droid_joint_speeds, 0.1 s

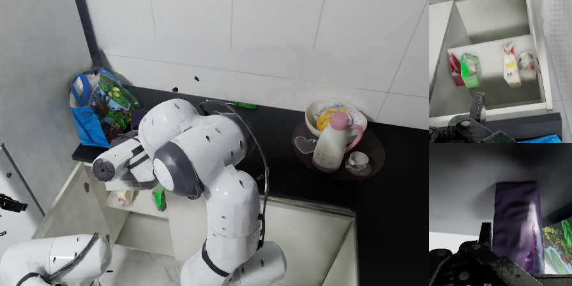R joints 18 8 26 -132 -97 145 118, 498 159 101, 79 3 -62, -7 100 -5, 74. L joints 11 -77 57 -163 33 112 47, 206 451 166, 44 -17 -88, 34 94 -1, 88. Camera -384 -193 1058, 70 5 -71, 6 -100 0

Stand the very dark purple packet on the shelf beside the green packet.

[-0.33, -0.09, -0.26, 0.26, -0.29, 0.98, -0.55, 0.15, 0.00, 0.00, 0.00, 0.00, 0.00, 0.00, 0.00, 0.00]
